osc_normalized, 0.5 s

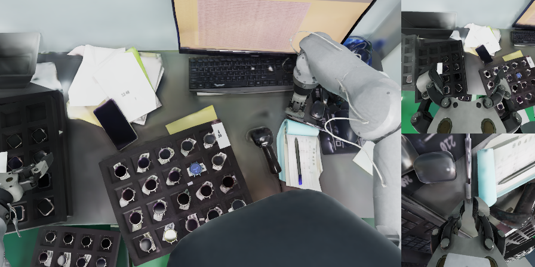R 434 -386 26, -30 6 -95, -69 68 26, 18. L 463 346 323, 79 -22 -57, -26 -96 0, 121. Camera 188 28 1002, 27 -10 -96, -33 -94 0

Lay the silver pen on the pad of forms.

[-0.020, 0.003, -0.055, 0.000, 0.000, 0.000, 0.73, 0.000, 0.000, 0.000, 0.000, 0.000, 0.000, -1.00]
